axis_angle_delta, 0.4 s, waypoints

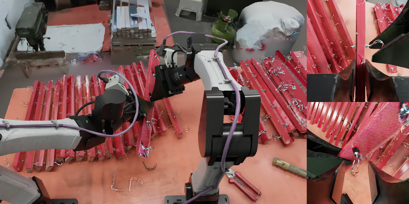R 307 -120 189, 21 75 -63, 60 -61 -52, 40. L 286 -85 172, 82 -49 -29, -22 -74 63, 15. Camera -182 -95 764, 63 -2 -78, -3 -100 0

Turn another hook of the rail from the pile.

right position: 0.1 -0.2 0.0; rotation: -0.84 -0.51 -0.18 1.1; gripper: 4.0
left position: -0.1 0.1 -0.4; rotation: 0.75 0.66 -0.09 1.0; gripper: 0.0
